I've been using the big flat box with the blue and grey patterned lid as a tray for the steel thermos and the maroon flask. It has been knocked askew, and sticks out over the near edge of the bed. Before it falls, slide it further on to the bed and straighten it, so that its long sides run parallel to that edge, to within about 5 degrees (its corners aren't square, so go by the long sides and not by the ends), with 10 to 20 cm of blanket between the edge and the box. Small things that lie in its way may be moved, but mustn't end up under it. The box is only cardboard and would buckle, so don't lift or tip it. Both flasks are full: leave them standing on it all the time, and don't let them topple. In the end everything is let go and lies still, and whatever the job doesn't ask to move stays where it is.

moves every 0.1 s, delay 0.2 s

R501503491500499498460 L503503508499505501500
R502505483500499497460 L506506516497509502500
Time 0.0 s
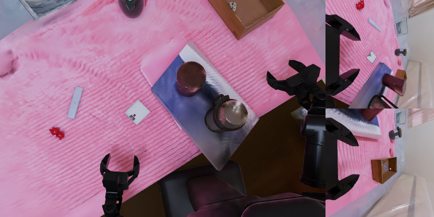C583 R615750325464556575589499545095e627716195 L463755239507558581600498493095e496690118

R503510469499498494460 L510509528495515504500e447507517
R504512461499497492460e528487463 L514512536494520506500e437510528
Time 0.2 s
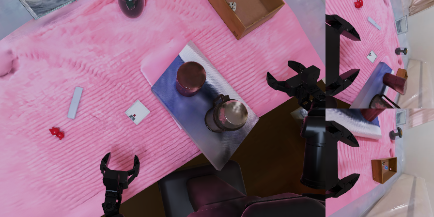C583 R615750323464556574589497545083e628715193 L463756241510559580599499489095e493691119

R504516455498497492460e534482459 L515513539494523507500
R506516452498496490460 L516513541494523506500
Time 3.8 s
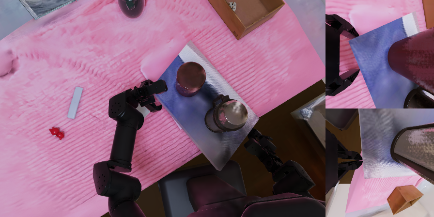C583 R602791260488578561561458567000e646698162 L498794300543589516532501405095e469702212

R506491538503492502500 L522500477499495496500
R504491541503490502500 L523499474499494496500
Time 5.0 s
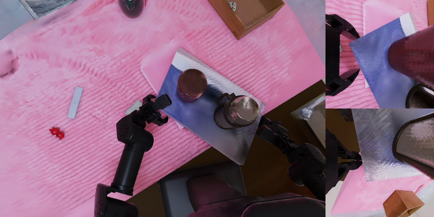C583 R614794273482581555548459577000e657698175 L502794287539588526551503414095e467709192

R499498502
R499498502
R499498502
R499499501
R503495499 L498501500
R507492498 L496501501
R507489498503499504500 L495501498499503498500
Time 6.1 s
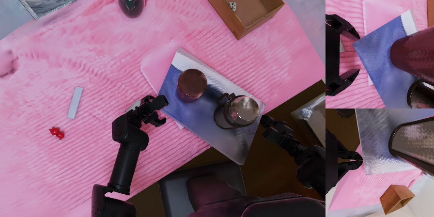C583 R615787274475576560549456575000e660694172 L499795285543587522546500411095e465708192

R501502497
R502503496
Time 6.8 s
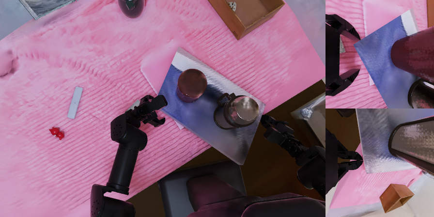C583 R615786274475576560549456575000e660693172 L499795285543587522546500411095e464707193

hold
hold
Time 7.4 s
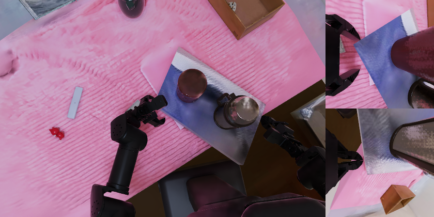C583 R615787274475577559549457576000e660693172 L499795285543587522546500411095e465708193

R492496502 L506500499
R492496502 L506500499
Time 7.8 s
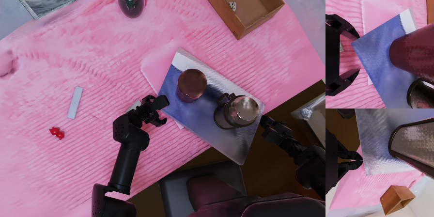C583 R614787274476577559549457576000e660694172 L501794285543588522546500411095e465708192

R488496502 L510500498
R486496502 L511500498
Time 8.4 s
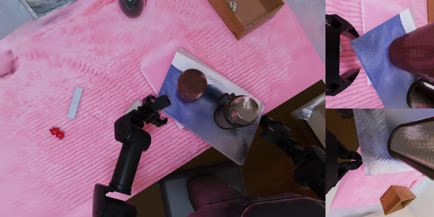C583 R613787274478578559548456576000e659695172 L502794285542588523547501412095e466708192

R486496501500499503500 L514499498
R486495501501499503500 L513499498
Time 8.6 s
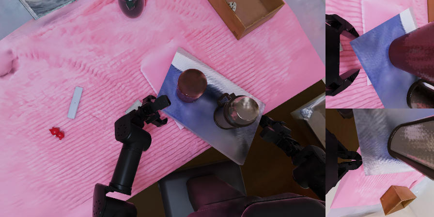C583 R613787274478578559548456576000e659695173 L502794285541588523547501412095e466708192

R486495501501499504500 L513499498
R486495501501499504500 L513499498
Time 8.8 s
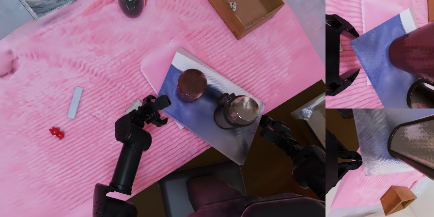C583 R613787274479578559548456576000e659695173 L502795285541588523547501412095e466708192

R486495501501499504500 L513499497
R486495501501499503500 L513499497
R486495501501499503500 L513499498
R486495501501499504500 L513499498
R486495501501499504500 L513499497
R486495501501499504500 L513499497
R487494504501498503500 L514499496500500497500
R487493506501498503500 L515499495
R488492512501496503500 L517499490500499497500
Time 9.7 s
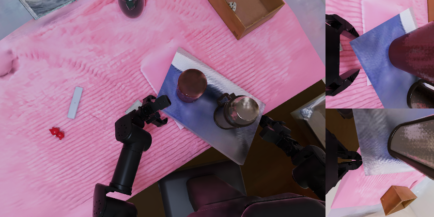C583 R613787274479578559549456576000e659695173 L502795285541588524548501412095e466708192

R490491518501494503500 L519499487500498497500
R492491526502492504500 L522499481500496497500
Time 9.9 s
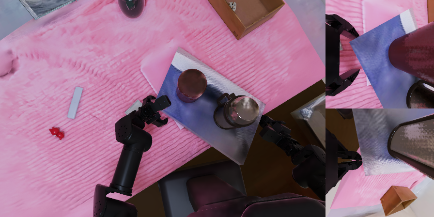C583 R613787275478579558548457577000e659695174 L502795285540588525550502413095e466709190

R493491532503491504500 L524499478500495496500
R492491538503489503500 L528498473500494495500
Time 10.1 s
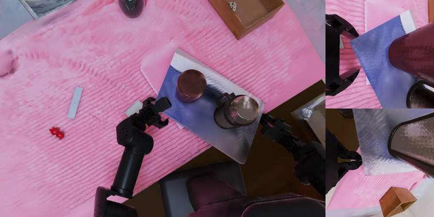C583 R614788277476579556545458579000e660695176 L502795283539588527553502415095e467709188

R491491541502488503500 L530497471500493495500
R488491528502492503500 L528497480500497495500
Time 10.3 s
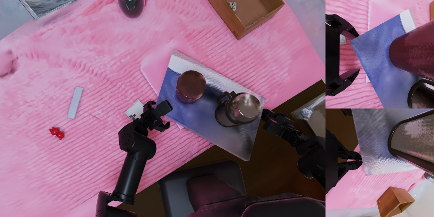C583 R615788284471579554539458582000e662696184 L503795278537588530559503420095e468711181

R485492526502491503500 L530496481500497495500
R481494530501487504500 L531495477501493495500
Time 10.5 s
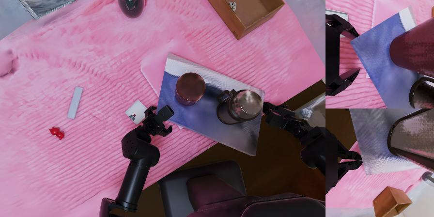C583 R617787291469579553536457583000e663696189 L505795274536588532563503422095e469712177

R481494538502487504500 L536495472501492494500
R479494537502487504500 L538495472501492494500
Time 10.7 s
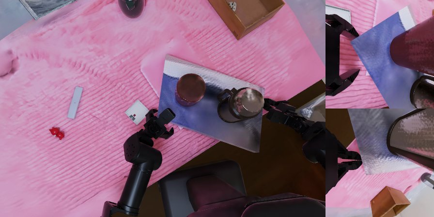C583 R616788296465579550529458586000e663697195 L506795270533588535568504427095e471712172

R475495535501486504500 L538494473501492494500
R473495534501486503500 L539493474501493494500
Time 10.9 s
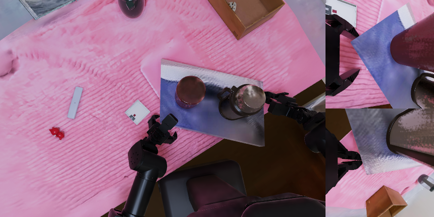C583 R616788304461579548523458588000e662698203 L509795265531587538574504432095e475713165

R470495532501486503500 L540492476502493494500
R467496527501487504500 L537492479502493494500
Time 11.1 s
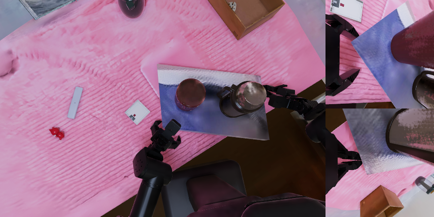C583 R615788312458579545515458589000e660698211 L513796260529587540578503438095e479713159

R469496516501491505500 L530492487501496495500
R470496512500492504500 L528491492502496495500
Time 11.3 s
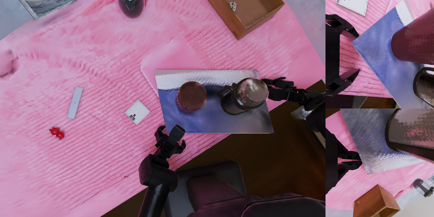C583 R614788317456579543510457590000e658699217 L516796256527586542581503442095e482713155

R469498510500491504500 L527491494503496496500
R469497510500492504500 L528491493502497495500e507498491
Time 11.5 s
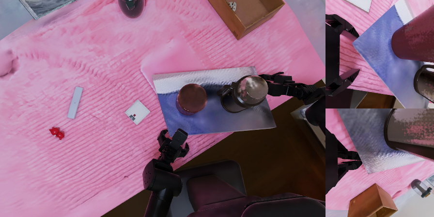C583 R612788321454579540506457590000e655699223 L519796253525586544584503446095e487712151

R472497505500493504500 L524491498502499496500e501499496
R472497502500493504500 L523491499502500496500
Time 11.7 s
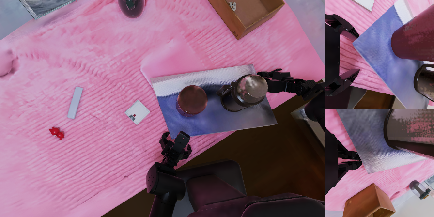C583 R610788324452579539504457590000e653699226 L521796251524586545586502449095e488712149

R472497501500494504500 L523491499502499496500
R471497500500494504500 L523491500502499496500
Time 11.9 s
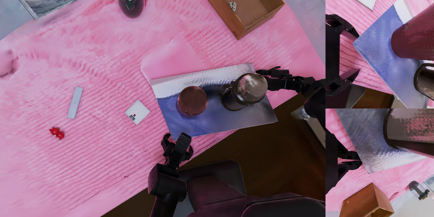C583 R609788326451579538502457590000e651699229 L522795250523586545587503450095e488712148

R472498499500494504500 L522491501502500496500e499500499
R472498498500494504500 L522491502502500495500e497500500
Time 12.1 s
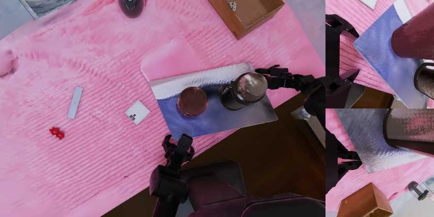C583 R608788327451579537500457590000e650699231 L523795249522586546588503452095e490711147

R472498497500494504500 L521491502502501495500
R471498497500494504500 L521491501502500496500
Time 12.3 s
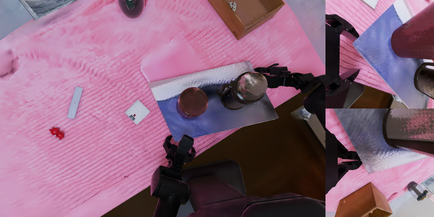C583 R608788328450579537499457590000e648698234 L524795248522586546589502454095e489711147

R472498495499494504500 L520491502502500496500
R473498493499495503500 L519491503502501496500e500500500
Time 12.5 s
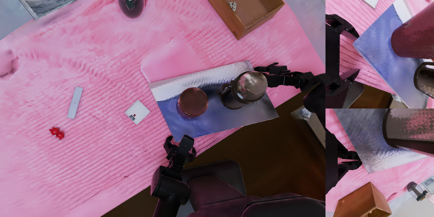C583 R607788329450578536498457590000e647698235 L525795248521586547589503454095e490711146

R474498492500496503500 L518491504502502496500e498500501
R474497492500496504500 L518491505502502496500
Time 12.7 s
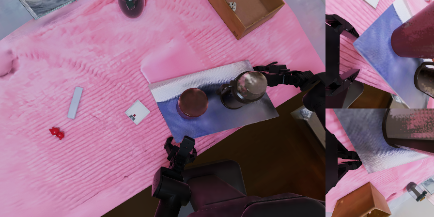C583 R607788330450579535497458591000e646698236 L525795247521586547589503455095e490711146

R475498491500495504500 L518491505502502495500
R475498491500495504500 L518491505502502495500
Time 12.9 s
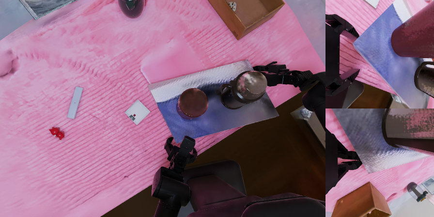C583 R606788330450579536498457590000e646698236 L525795247521586547589503455095e489711146

R475498491500495504500 L518491505502502495500
R475498491500495504500 L518491505502502495500
R475498491500495504500 L518491506502502495500
R475498491499495504500 L518491506502502495500
R475498491499495504500 L518491505502502496500
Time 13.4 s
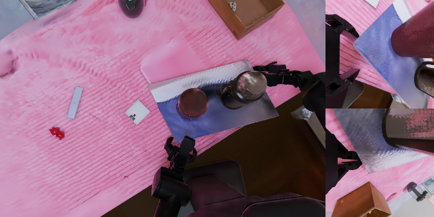C583 R606788330450579536498457590000e646698236 L525795247521586547589503455095e489711146

R475498491499495504500 L518491505502502496500
R475498491500495504500 L518491506502502495500
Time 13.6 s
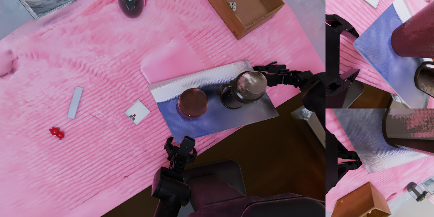C583 R606788330450579536497457590000e646698236 L525795247521586547589503455095e489711146

R475498491500496504500 L518491506502502495500
R487498495500496504500 L510494502502502495500
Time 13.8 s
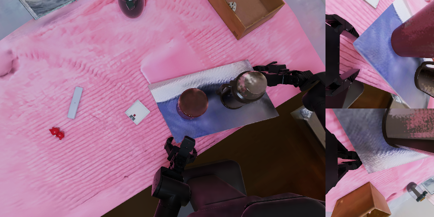C583 R606788330450579536497457590000e646698236 L525795247521586547589503455095e489711146

R499498499499495504500 L501497498503502495500
R508498495497502502500 L500497498502500498500
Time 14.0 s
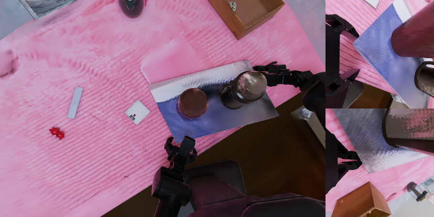C583 R606788330449578536497457590000e646698237 L525795247522586547589502454095e488710146

R516497491496509500500 L498498498499497502500
R528496476494512503540 L497497498500497501500
